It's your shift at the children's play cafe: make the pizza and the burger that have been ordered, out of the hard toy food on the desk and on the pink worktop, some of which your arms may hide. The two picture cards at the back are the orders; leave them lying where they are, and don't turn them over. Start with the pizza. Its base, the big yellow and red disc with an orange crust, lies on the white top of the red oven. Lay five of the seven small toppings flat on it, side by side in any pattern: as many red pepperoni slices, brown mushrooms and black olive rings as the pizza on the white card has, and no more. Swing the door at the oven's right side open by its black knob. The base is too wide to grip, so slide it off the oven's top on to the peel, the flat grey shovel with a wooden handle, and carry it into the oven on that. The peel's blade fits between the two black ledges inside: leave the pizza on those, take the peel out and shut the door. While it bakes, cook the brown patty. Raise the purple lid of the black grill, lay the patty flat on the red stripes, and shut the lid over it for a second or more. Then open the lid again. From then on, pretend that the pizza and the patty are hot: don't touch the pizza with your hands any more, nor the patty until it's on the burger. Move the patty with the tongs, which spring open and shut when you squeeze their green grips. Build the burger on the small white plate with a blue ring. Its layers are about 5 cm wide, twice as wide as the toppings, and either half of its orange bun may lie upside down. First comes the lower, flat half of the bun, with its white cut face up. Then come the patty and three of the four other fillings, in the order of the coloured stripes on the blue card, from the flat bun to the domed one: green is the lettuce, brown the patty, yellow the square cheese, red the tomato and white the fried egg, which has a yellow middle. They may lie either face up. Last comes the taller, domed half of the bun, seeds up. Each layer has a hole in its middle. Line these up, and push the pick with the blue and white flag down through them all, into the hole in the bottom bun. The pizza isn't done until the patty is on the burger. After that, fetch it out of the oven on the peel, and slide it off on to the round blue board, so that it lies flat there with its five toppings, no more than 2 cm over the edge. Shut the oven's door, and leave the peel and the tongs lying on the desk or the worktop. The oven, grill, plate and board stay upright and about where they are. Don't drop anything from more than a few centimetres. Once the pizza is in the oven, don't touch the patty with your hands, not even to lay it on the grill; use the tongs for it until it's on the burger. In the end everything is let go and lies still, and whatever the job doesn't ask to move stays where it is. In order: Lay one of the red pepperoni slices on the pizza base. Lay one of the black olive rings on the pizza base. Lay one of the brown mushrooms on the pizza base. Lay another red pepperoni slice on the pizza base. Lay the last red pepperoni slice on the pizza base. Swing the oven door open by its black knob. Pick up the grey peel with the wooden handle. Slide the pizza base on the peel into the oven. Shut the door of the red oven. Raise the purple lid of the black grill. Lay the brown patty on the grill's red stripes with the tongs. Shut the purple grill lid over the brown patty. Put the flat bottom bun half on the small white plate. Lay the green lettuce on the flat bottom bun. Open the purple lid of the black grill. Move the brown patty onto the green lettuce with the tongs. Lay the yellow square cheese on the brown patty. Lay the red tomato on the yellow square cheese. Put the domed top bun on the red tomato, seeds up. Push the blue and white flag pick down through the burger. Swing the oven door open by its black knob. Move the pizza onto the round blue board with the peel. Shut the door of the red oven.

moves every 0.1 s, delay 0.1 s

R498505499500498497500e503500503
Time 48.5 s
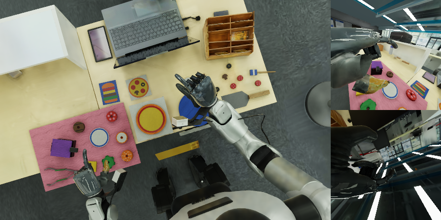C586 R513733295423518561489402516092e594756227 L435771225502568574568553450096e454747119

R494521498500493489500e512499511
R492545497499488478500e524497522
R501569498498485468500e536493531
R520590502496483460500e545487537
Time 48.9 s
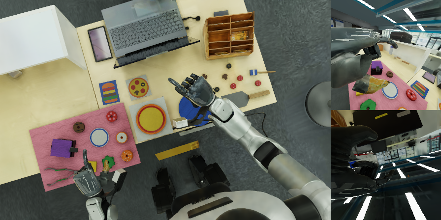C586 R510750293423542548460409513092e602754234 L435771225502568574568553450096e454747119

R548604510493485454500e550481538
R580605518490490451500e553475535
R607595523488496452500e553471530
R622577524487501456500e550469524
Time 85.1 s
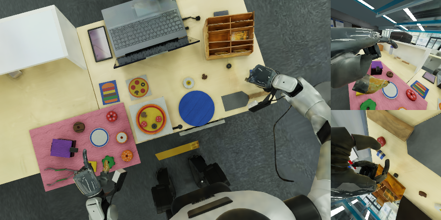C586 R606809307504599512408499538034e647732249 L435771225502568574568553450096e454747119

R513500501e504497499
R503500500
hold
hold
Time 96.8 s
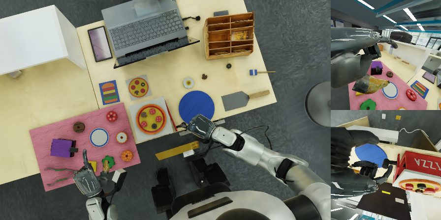C586 R530802252465594494422474557068e622761216 L435771225502568574568553450096e454747119

R526501521
R523500525
R520499527
R518500529
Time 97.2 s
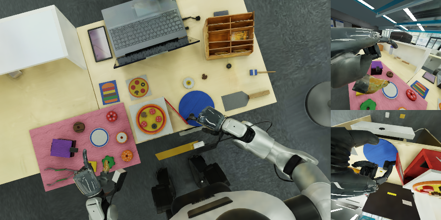C586 R540802262465594494422475557068e628758221 L435771225502568574568553450096e454747119

R516500531
R513500532
R510500533
R506500534
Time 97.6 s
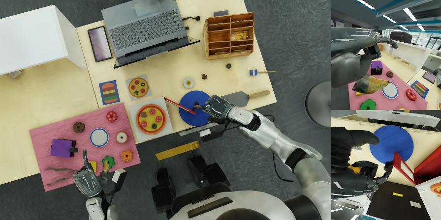C586 R545803274465594494422475557068e628756227 L435771225502568574568553450096e454747119

R504499535
R499498535
R496498534
R492498533
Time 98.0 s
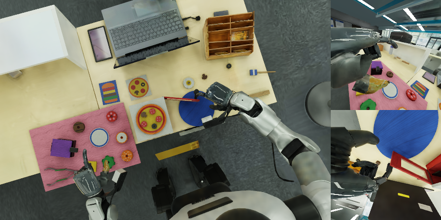C586 R546803288466594494422475557068e623754236 L435771225502568574568553450096e454747119

R490498533
R486498532
R484498531
R492483515500500500496
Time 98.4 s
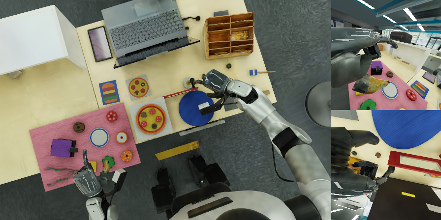C586 R541803301465594494422475557068e616751243 L435771225502568574568553450096e454747119

R501468500500501500500
R512472495499503500485
R518482495498504499486
R520486496498504499479
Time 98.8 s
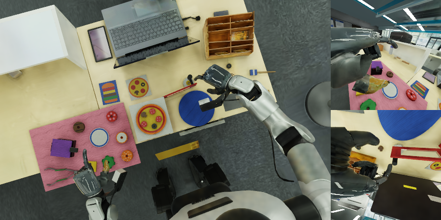C586 R545792301466594494424476561056e620750244 L435771225502568574568553450096e454747119

R519485496498504500486
R512492497499502500495
R504498499
hold
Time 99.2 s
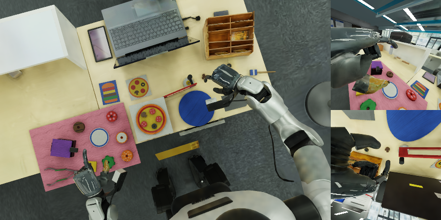C586 R550788300466594494426477563040e626750241 L435771225502568574568553450096e454747119

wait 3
R511508498497503500500e507501495
R543524496492511500500e525502484
R583542492487522499500e546501470
R611549487486528496500e558495461
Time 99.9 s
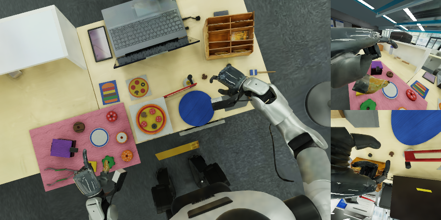C586 R566796299463592490438483576040e635749236 L435771225502568574568553450096e454747119

R618543482487528493500e558486461
R604528482490523493500e549482468
R568515487494514495500e531485480
R528506493498506497500e513493492
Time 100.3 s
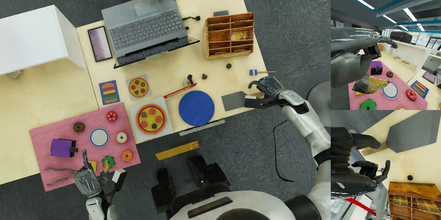C586 R605808294467594488464499593040e652745225 L435771225502568574568553450096e454747119

R507502498
hold
hold
hold
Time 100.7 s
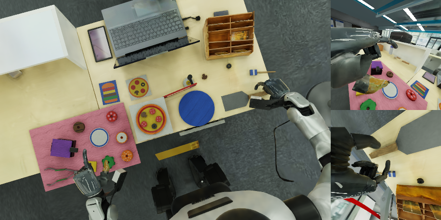C586 R607809293468594489466500594040e654745224 L435771225502568574568553450096e454747119

R500512500
R500523500
R499517499
R499508500
R499505501
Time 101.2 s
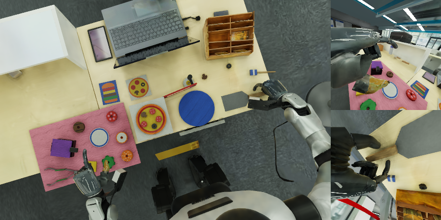C586 R607815293468594489466500594040e652746224 L435771225502568574568553450096e454747119

R499504500499500500487
R499501500500500501487
R499500500500500501482
R500501500500500500489
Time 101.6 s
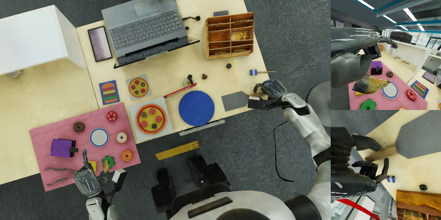C586 R607816293467594489466500594020e651747224 L435771225502568574568553450096e454747119

R500501500500500500483
R500501500500500500486
R500501500500500500486
R500501499500500500486
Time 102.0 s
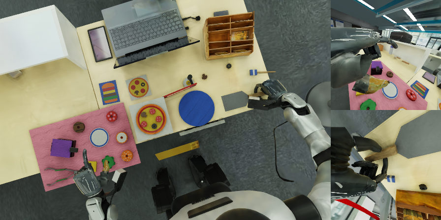C586 R607816293467594489466499594019e652746224 L435771225502568574568553450096e454747119

R491483498
R482465496
R487472498
R497491499
hold
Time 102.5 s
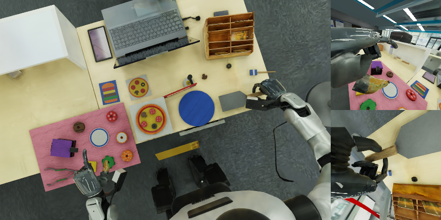C586 R603807292467594488466500594019e654745223 L435771225502568574568553450096e454747119

hold
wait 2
R486496498 L509505509494504500490
R472492495 L519511518488508499490
R463491493 L522509523488510500489
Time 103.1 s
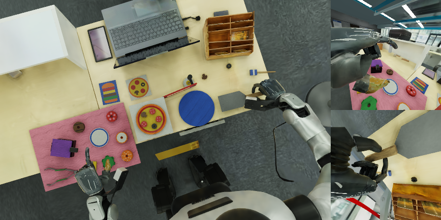C586 R598806291468594488467500594019e653746223 L439775228506574566566547441089e453747121

R463491494 L521508523488509500494e493507520
R463491494 L520509524488509500491e493508523
R463490493 L522508525488509500494
R463490493 L521508525488509500492
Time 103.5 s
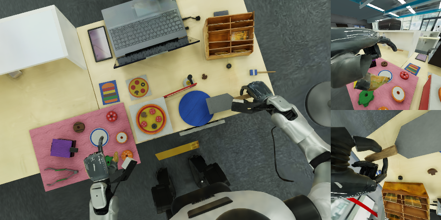C586 R584803288468594488467500594019e647750223 L449780237515586549557533425075e449750130

R463490494 L520508525488510500494
R463490494 L520509525487510499491
R463490494 L521508525488509499494
R463490494 L521508526488509500491
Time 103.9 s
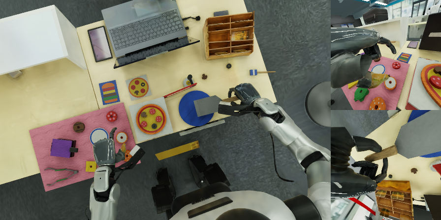C586 R570799285468594488466500594019e639754223 L458785246522593528546516413062e446752143

R463490494e469513496 L522509526488509500494
R466490494e468513494 L519506525489508499491
R471491495 L517504522491507499494
R477493497 L513503518493505500500
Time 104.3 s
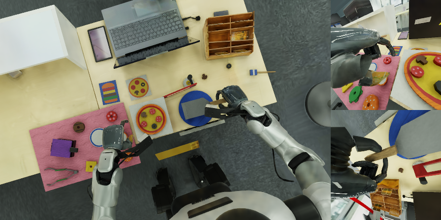C586 R558796283468594488466500594019e629758222 L465790254525597508535499406050e446753156

R486496498 L508501511496503500500
R488497498e480506491 L503499506
R489497499e477507488
R486496496
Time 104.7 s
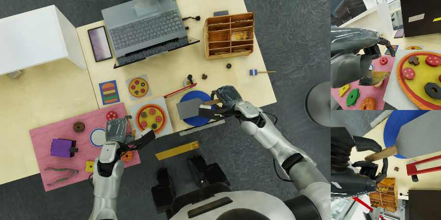C586 R552795282468594489466500594019e623760220 L467790257525597505533496406050e447753162

R490497498
R492498499
R493498499e482504491
R493498499e479504488
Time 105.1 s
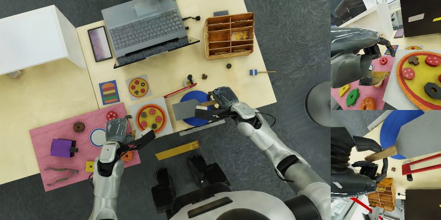C586 R550794282468594489466499594019e618761218 L467790257525597505533496406050e447753162

R492498497
R493498499
R496498500
R497499500e488501494
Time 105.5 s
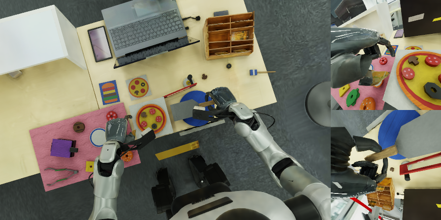C586 R547794281467594488466500594019e613762215 L467790257525597504533496406050e447753162

Re489501494
R498499498
hold
hold
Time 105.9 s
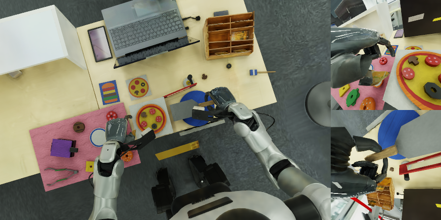C586 R547793281467594488466500594019e611762214 L467790257525597504533496406050e447753162

hold
hold
R497501500 L503506502
R495501499 L505512504
R493502498501499501490 L507509504
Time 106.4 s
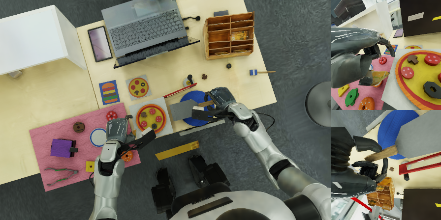C586 R546794281467594489466500594019e610762213 L468793258525597504532496406050e448753163

R493502499e488501493 L508503503
R496502499e486501492 L510500504
R497501498 L511500504
L514500505
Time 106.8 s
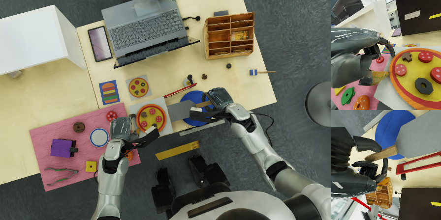C586 R544794281466594490465498594019e608762212 L472793259525597504532496405050e450754165

L516500504
L519500505
L520501505
Re493500495 L522501505
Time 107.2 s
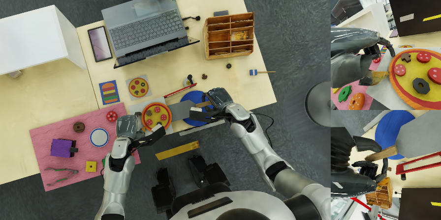C586 R544794280466594490465498594019e607762211 L479793261525597505533496406050e454755167

Re493500495 L522501505
L522501505
L521500505
L522500505
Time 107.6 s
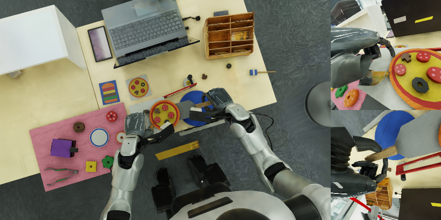C586 R544794280466594489465498594019e606762210 L487793263525597505533496406050e460755170

L522501505e521502505
L522501506e522502505
L523501504
L523501504
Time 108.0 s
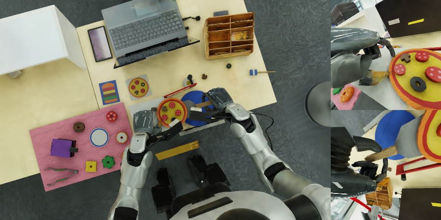C586 R544794280467594489465498594019e606762210 L496793266525597504532496405049e466756172

L522500505
L505489502
L490481498
L483481498
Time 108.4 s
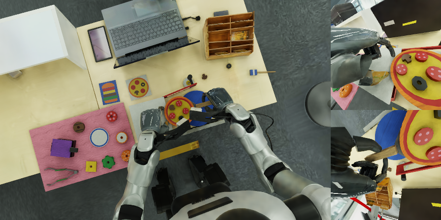C586 R544794280467594489465498594019e606762210 L499789266526597504532496405049e470756174

L489491498e501502494
L491492498e504502495
L494491497
L493490498
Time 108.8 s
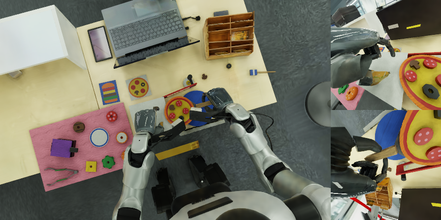C586 R544794280467594489465498594019e606762210 L496785266525597504532496405049e469756172

L493493498
L493494498
Re496500497 L494495498
Re496500497 L494496499e504501497
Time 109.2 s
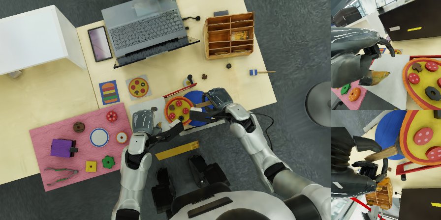C586 R544794280467594489465498594019e605762210 L494783265525597504532496405049e468756172

L494496499e506501497
L497495498
L498496499
L498498500
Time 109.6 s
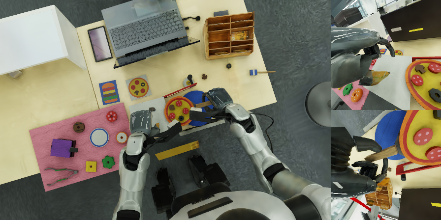C586 R544794280466594489465498594019e605762210 L492781264525597504532496405049e469756171

hold
hold
hold
hold
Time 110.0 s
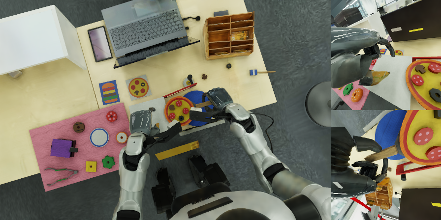C586 R544794280467594489465498594019e605762210 L492781265525597504532496406049e467756171

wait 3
R503495501 L487502495500502502500
R506491501 L474504490500503503500
R512494504 L466507487500504505500
R517499506 L467507486500504505500
R515508505 L466507486500504505500
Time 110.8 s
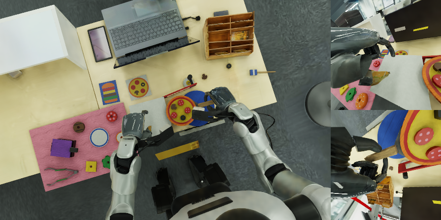C586 R548792282467594489465498594019e606762210 L481782260521598504527498404049e460756167

R510515503 L466507486499504505500
R504522500 L465507487499504506500
R500524500 L466506487500504506500
R488516496 L466505487500504505500
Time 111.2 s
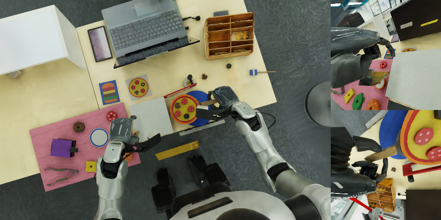C586 R550799282466594490466498594019e608762210 L469784255514599502521499402049e449754162

R478506493 L466506487499504505500
R470499492 L466506487500504505500
R470499492 L465507487500504505500
R470499493 L465507486499504506500
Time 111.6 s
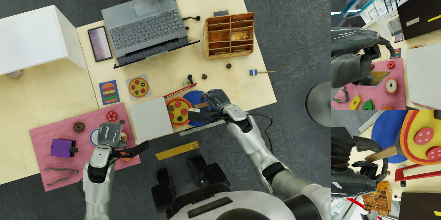C586 R541801279467594489465498594019e603762209 L456786250509600502515501401049e440750158

R471499493 L465507486499504506500
R471499493 L465506487499504505500
R471500492 L465507486499503505500
R470499493e486496506 L465506487500503506495
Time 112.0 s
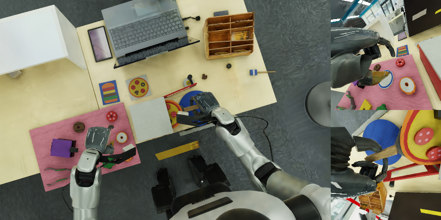C586 R529801276467594489466498594019e596761209 L443788245503600501509501400049e432745153

R471499493e487496507 L466507486499504505495
R473499494 L466506486499504505500
R475499493 L465506486499504506500
R479499494 L466506487499504505500
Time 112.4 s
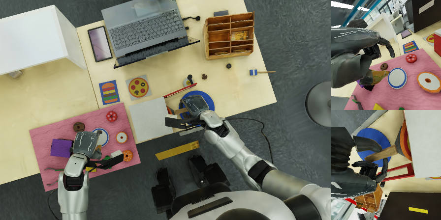C586 R519801273467594489465499594019e590759211 L431790240496600501503501400045e426740150

R481499496 L466506487499504505500
R489505498 L466505487500504505500
R496510500 L466505487500504505500
R503513501 L466505486499504505500
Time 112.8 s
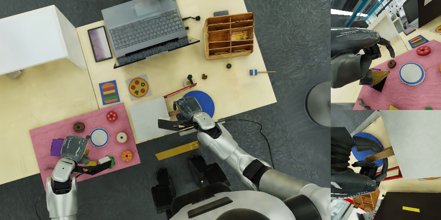C586 R514803272466593489465498594019e587758211 L418792235490599502496501400045e421735148

R506512502 L467505487499504505500e485483500
R516509505e516504507 L467505487500504505500e485482502
R524505507e522506506 L464503488500504506500
R531502510 L477501493500502504500
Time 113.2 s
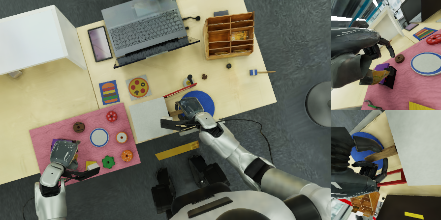C586 R519806273466594489465498594019e591759213 L405794230484599502490500401045e417730148

R533501509 L492500498
R536502509 Le494492502
R536502509 Le493491502
R533502509 L495498500
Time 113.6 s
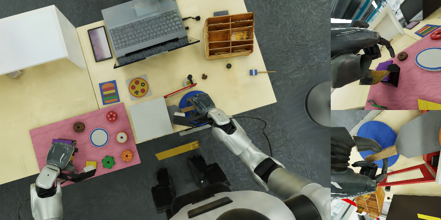C586 R532806277466593489465498594019e600761213 L403795229482598502489500401045e416728149

R528501508
R523501506 L502502499
R513501503 L502501499
R511501503 Le494491503
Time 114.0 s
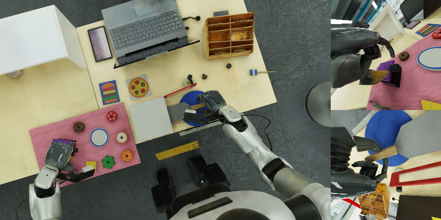C586 R541806280467594490465498594019e607762213 L403795229482598502490500401045e415727149

R511500503 Le494490503
R513501503 L497497501
R510501502
R508501502 L501502499
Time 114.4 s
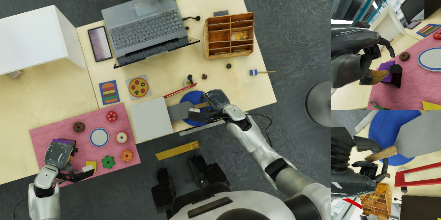C586 R545806280466594489465498594019e609762213 L403794229482598502490501401045e414725150

R507501502 L501502499
R506501502
R507500502 Le495493503
R507500502 Le495492503
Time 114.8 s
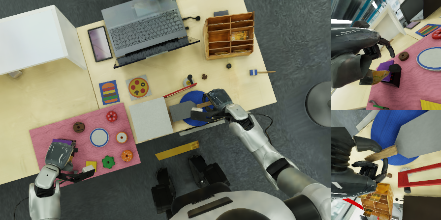C586 R547806281466594489465498594019e611762213 L404795229483599502489500401045e413725150

R505501501e499500497 L497497501
R502501500e497500497
L501502498
L501502499
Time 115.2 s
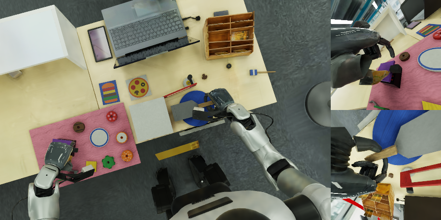C586 R548806281467594489465498594019e611762212 L403794229482598502490500401045e412723150

hold
hold
hold
R509503501e505500500
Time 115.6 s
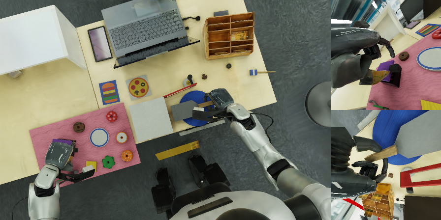C586 R548806281467594489465498594019e613762213 L403795229482598502490500401045e412723150

R531510505498500500490e520499501
R561515511497501499490e538497503
R586515515498502498490e552492504
R598507517499502498490e559487503
